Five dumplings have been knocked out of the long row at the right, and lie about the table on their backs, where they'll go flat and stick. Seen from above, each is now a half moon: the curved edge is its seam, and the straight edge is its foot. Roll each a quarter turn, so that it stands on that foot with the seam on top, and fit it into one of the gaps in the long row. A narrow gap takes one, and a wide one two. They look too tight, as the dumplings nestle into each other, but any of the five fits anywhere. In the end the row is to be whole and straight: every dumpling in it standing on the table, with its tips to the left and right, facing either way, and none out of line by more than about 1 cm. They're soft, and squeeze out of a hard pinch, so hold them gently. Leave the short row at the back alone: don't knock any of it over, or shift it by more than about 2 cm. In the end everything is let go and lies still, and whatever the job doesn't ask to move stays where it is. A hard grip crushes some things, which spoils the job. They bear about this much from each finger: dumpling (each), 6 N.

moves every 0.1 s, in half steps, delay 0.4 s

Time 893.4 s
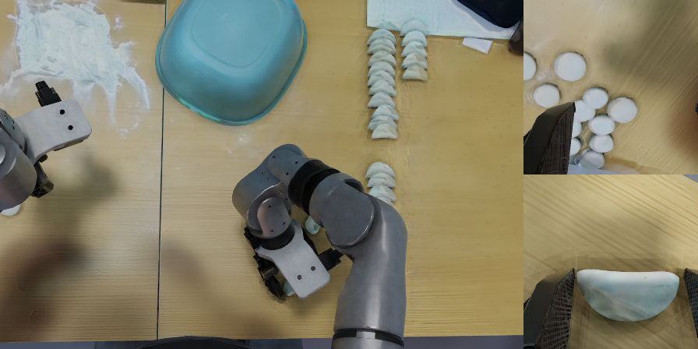C578 R536716247538570439416498446049e543656261 L453695285502600502552500414056e431640247

R500500500500500500495
R500500500500500500495
hold
R500484500
R500468500500500500509
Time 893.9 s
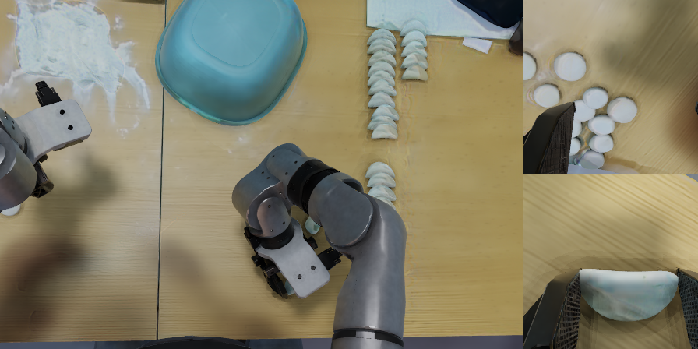C578 R536716247538570439416499446042e543655261 L453695285502600502552500414056e431640247

R507436508509504503500
R516416518519508507500
R536430543541518512500
R548454561556522520500
R559484584574524521500
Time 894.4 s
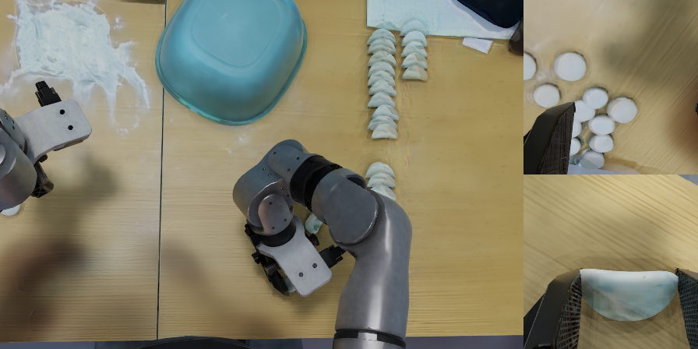C578 R536712248538571441416500446042e545651261 L453695285502600502552500414056e431640247

R557494596580522521500
R556502602582520521500
R560502605583520518500
R559506611586522520500
R558506614586522520500
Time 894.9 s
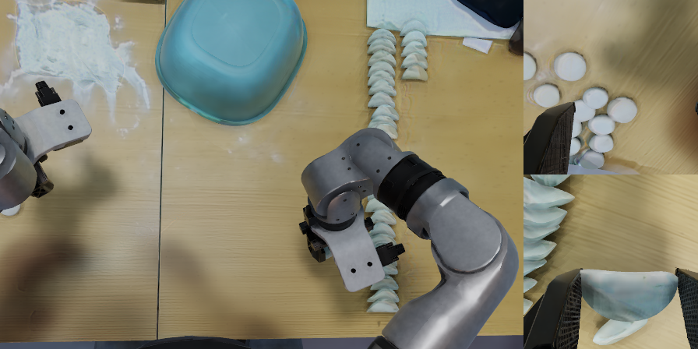C578 R548700260520592466407507465042e564635253 L453695285502600502552500414056e431640247

R555512611581520517500
R551514604576518514500
R535518579558514511500
R526516557542510506500e507530489
R516508533521504502500
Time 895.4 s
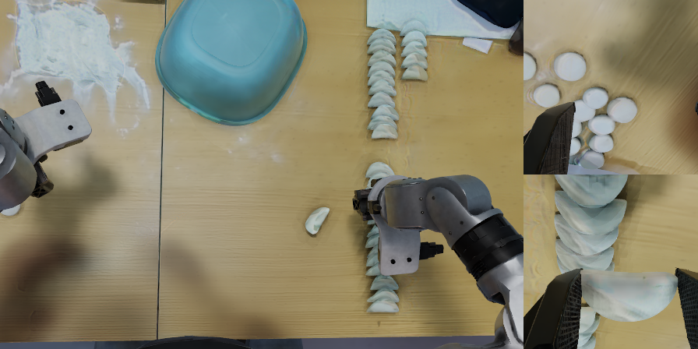C578 R563702278504598518401506490042e578636237 L453695285502600502552500414056e431640247

R505494524513500500500
R503482522510498499500
R503490510
R502494508
R502494508
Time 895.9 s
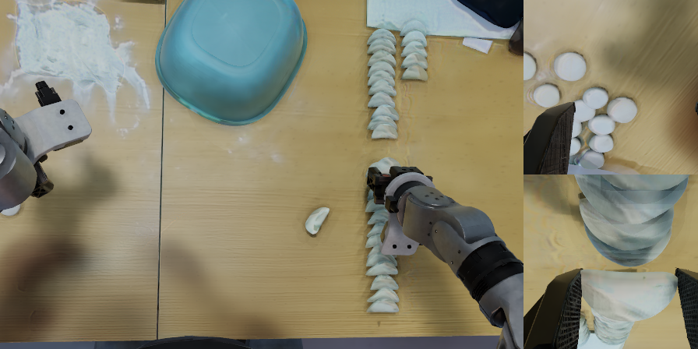C578 R569708288501589546400501500042e580640232 L453695285502600502552500414056e431640247

R504496505
R504498501
hold
hold
hold
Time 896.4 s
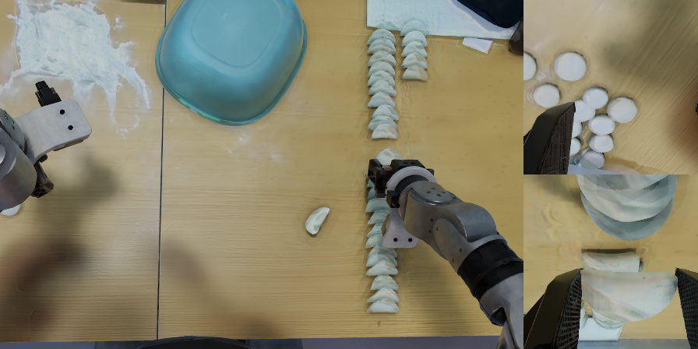C578 R568706290500587548400501499042e580640232 L453695285502600502552500414056e431640247

hold
R500506513
R501510525
R503518529
R503522522
R501520510
R502516501
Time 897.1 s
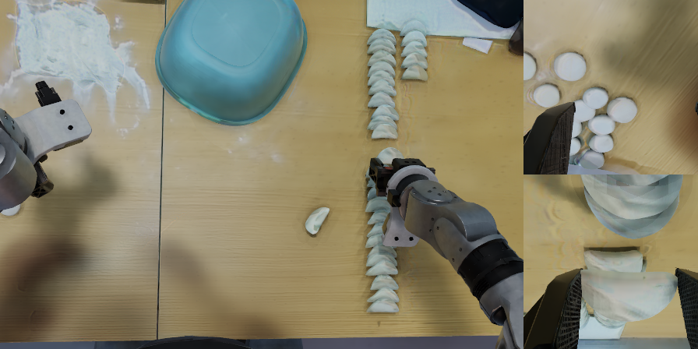C578 R569707291501587549400501499042e580641233 L453695285502600502552500414056e431640247

R502514493
R499514490
R496514489
R495512489
R496514493
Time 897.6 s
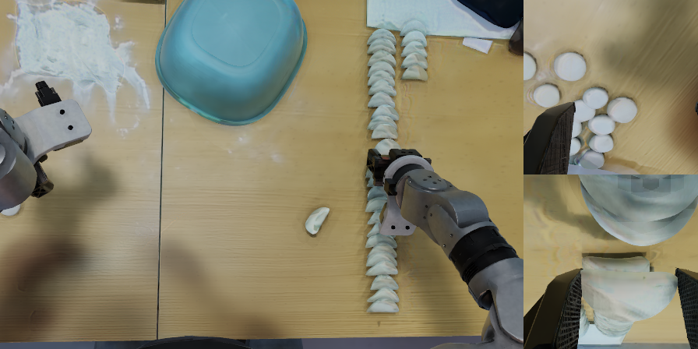C578 R569710294501587549400501500042e578644236 L453695285502600502552500414056e431640247

R496514495
R499518496
R499518498
R499514498
R498508501
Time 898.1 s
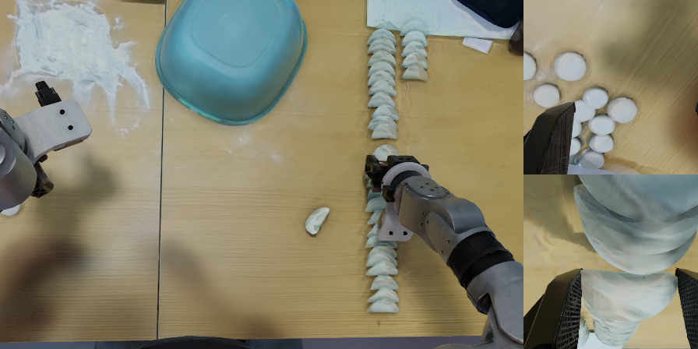C578 R569713293501587549400501500042e579645235 L453695285502600502552500414056e431640247

R498506499498500501516
R498504499498500501516
R497504497498500501510
R497504497
R498502499
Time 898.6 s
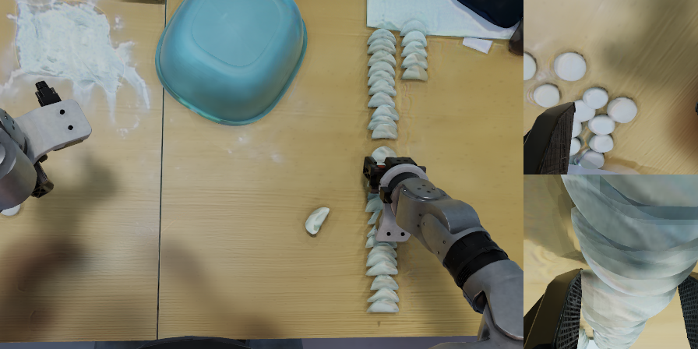C578 R569715293501587549400501500045e578646236 L453695285502600502552500414056e431640247

hold
hold
hold
hold
R500480500
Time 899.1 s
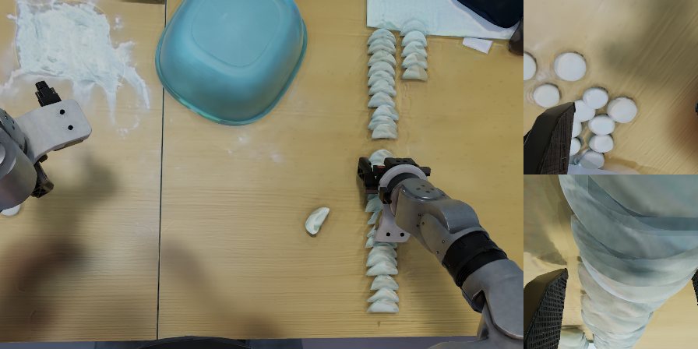C578 R569715292501587549400501500057e578646236 L453695285502600502552500414056e431640247

R500460500
R492432494502516499500
R482418489503532497500
R467430481503554497500
R459452477503568497500
R456472474505582496512
R459482469506588494511
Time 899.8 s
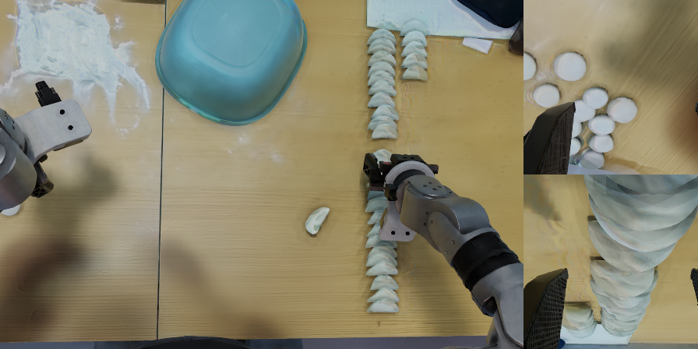C578 R570708292505587549400503505057e579643235 L453695285502600502552500414056e431640247

R463488468506588494507
R471490467506586494500
R479488473508576491500
R482492470506568492500
R488512454497582490500
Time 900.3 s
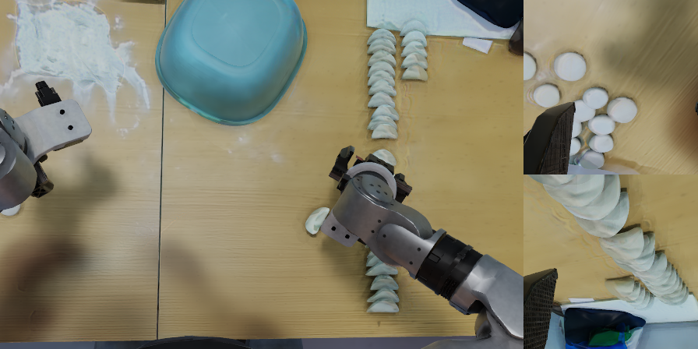C578 R561700287534585541416507555067e576645239 L453695285502600502552500414056e431640247

R485526444495598489500
R480522448498610486500
R480514454504616484500
R478510463505598488500
R479510471505582490500
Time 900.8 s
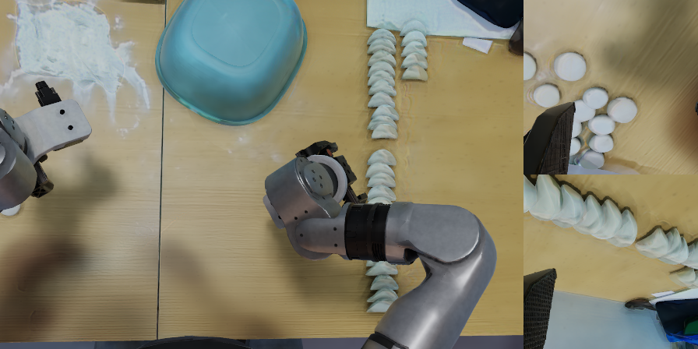C578 R552697282554582520457506590068e559644257 L453695285502600502552500414056e431640247

R480512477506570492500
R476516478508566491500
R483520484506552492500
R490522488505540494500
R501512498505520494500
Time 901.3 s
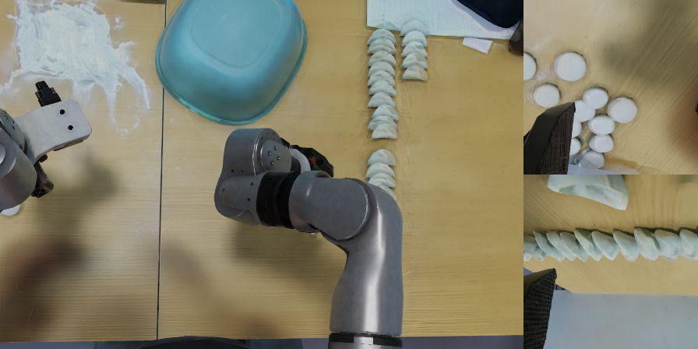C578 R545701273561577479525507597068e538647263 L453695285502600502552500414056e431640247

R503504503503508497500
R506498505
R505498503
R505498503
R505498503
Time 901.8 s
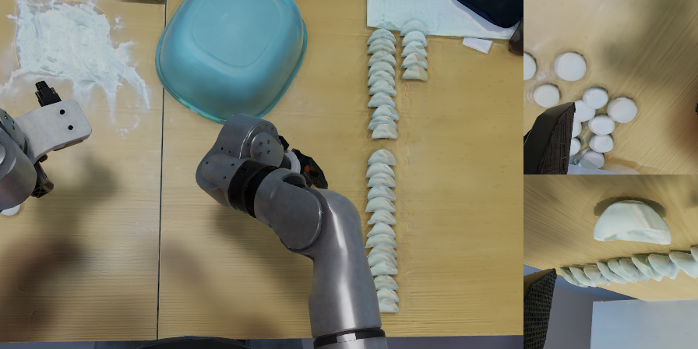C578 R540706270554575463553504585068e529651262 L453695285502600502552500414056e431640247

R505498503
R503500503
R502500501
hold
hold
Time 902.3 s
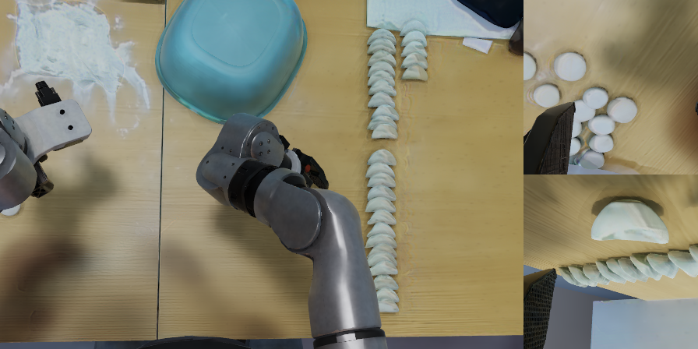C578 R541706270554575463553504585068e529651262 L453695285502600502552500414056e431640247

hold
hold
R506510498
R511520495500502500500
R516528491
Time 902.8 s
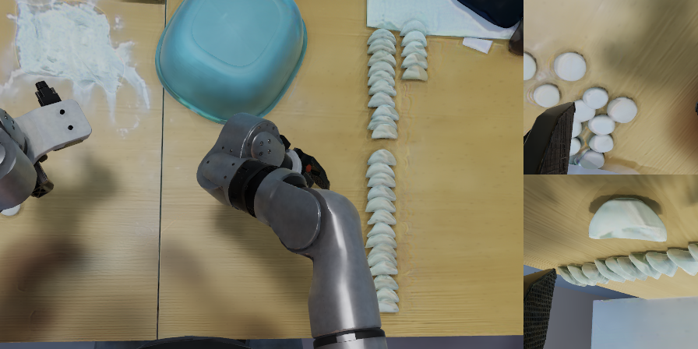C578 R541705270555575463553503584068e530652262 L453695285502600502552500414056e431640247

R519530492
R517528493
R513524494
R508516498e495502497
R504510499e492496500
R496504495499504502495
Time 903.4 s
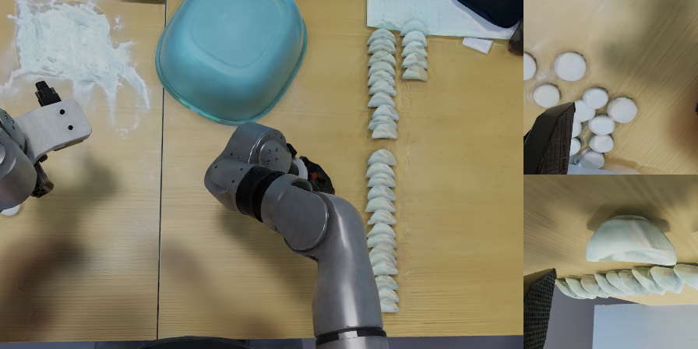C578 R544711268554575462554504584068e531655261 L453695285502600502552500414056e431640247

R498502499498502501495
R498500501500502500495
R498500501500500500495
R498498501500500500495
R498498501500500500495
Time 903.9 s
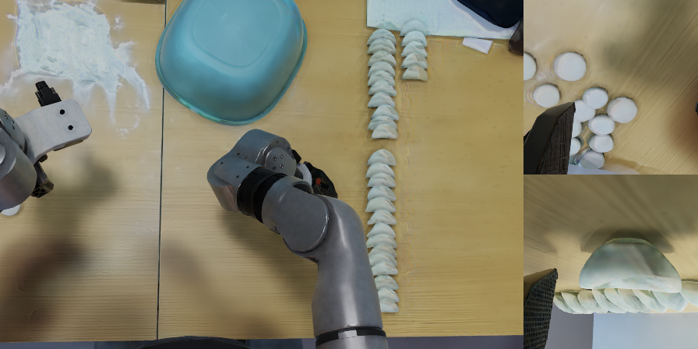C578 R546714267554575462554503584065e532657261 L453695285502600502552500414056e431640247

R500498500500500500495
R500500500500500500495
R500500500500500500495
R500500500500500500495
R500500500500500500495
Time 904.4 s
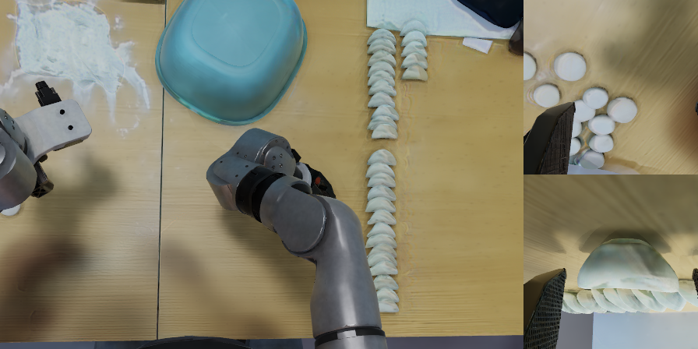C578 R545714267554575462554503584057e531657261 L453695285502600502552500414056e431640247

R500500500500500500495
R500500500500500500495
R500500500500500500495
R500500500500500500495
R500500500500500500495
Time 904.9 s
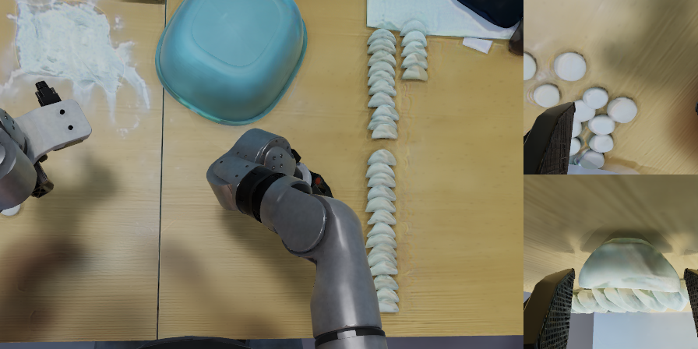C578 R545714267554575462554503584049e531657261 L453695285502600502552500414056e431640247

R500500500500500500495
R500500500500500500495
hold
R500494500
R500490500500500500509
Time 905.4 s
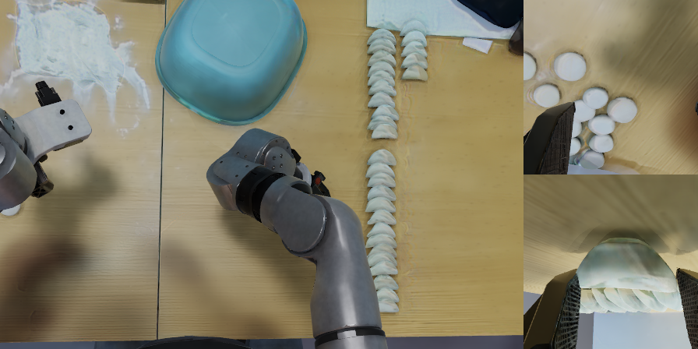C578 R545714267554575462554503584043e531657261 L453695285502600502552500414056e431640247

R500472500
R499458498
R509442501509512514500
R519436500517524528500
R526452502529540547500
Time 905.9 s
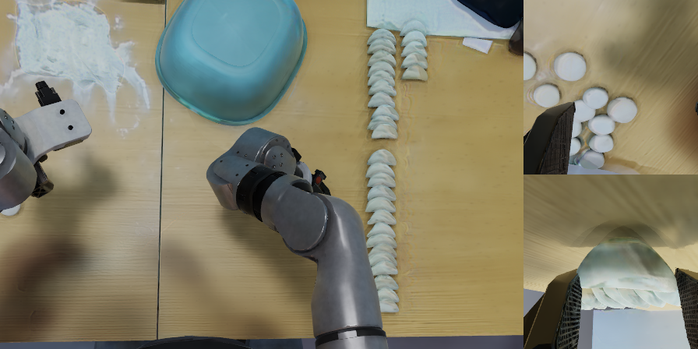C578 R545712268554575463554503584042e533654261 L453695285502600502552500414056e431640247

R519474509539542557500
R520492525554546559500
R518496536564546558500
R516498545575546552500e617486397
R518496551581546546500e597486386
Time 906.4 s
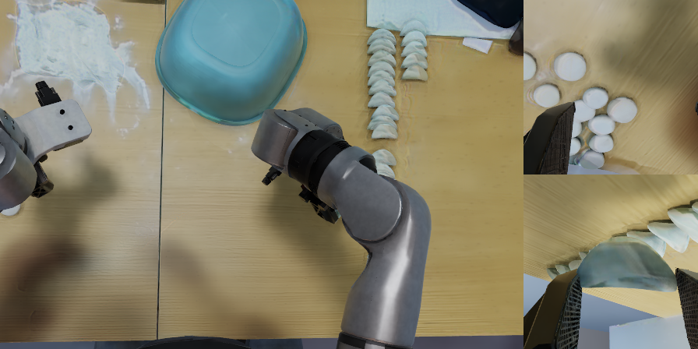C578 R552700270535588468568499573042e546638261 L453695285502600502552500414056e431640247

R513500550581544538500
R513500550579542532500
R511496555577538525500
R515494554573536519500
R515496550567532513500
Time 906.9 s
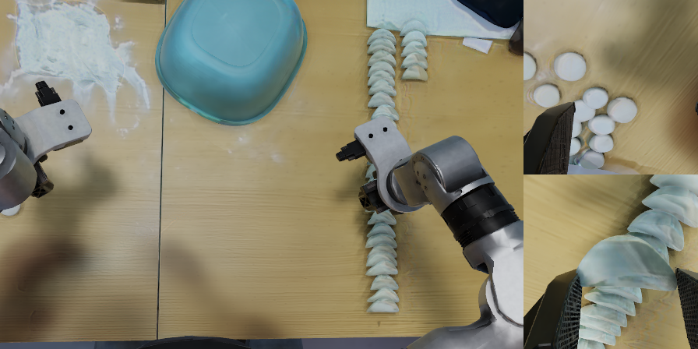C578 R563701275498599510592498540042e574634242 L453695285502600502552500414056e431640247

R521502542559532509500
R519504534547524504500
R515504527534518502500
R507500517519508500500
R505496509510504499500
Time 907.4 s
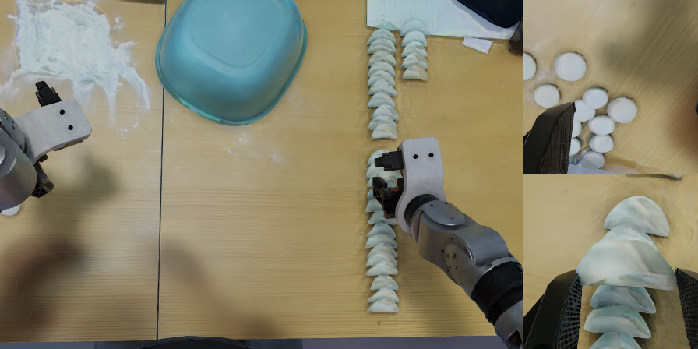C578 R568706281495582557599499510042e581635228 L453695285502600502552500414056e431640247

R505496503
hold
hold
hold
hold
